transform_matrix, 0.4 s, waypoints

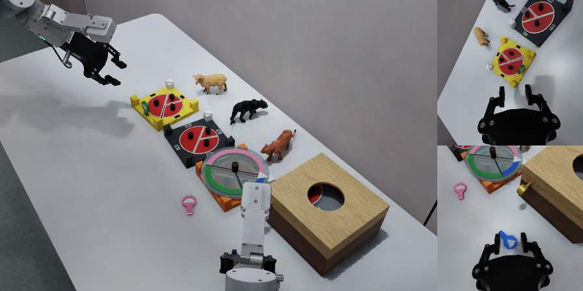R 479 -219 39, 45 55 -71, 78 -63 0, 38. L 487 272 138, 60 -20 -77, -71 -59 -40, 37. Camera 203 -529 717, 41 58 -70, 82 -57 0
right matrix: 0.445 0.775 0.448 0.479 0.548 -0.631 0.548 -0.219 0.708 0.002 -0.706 0.039; gripper: 0.038
left matrix: 0.371 -0.705 0.604 0.487 -0.785 -0.586 -0.202 0.272 0.496 -0.400 -0.771 0.138; gripper: 0.037

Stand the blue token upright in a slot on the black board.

right matrix: 0.445 0.780 0.439 0.479 0.549 -0.625 0.555 -0.220 0.708 -0.006 -0.707 0.015; gripper: 0.039
left matrix: 0.372 -0.704 0.605 0.487 -0.785 -0.587 -0.200 0.272 0.496 -0.401 -0.771 0.138; gripper: 0.038
